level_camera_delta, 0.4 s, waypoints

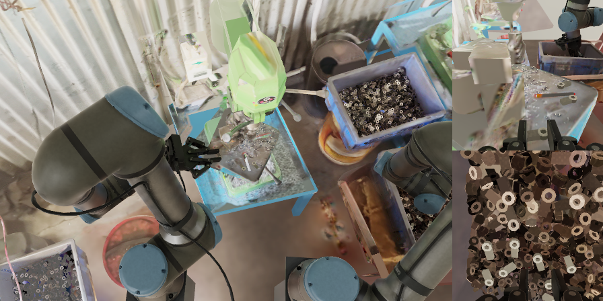R 687 1463 355, 10 97 -22, 90 0 44, 26. L -48 1203 471, 91 35 21, 23 0 -97, 23. Camera 1226, -1 93 38, 100 1 0

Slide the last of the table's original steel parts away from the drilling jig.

R500500500500500500499 L515504490499503501477
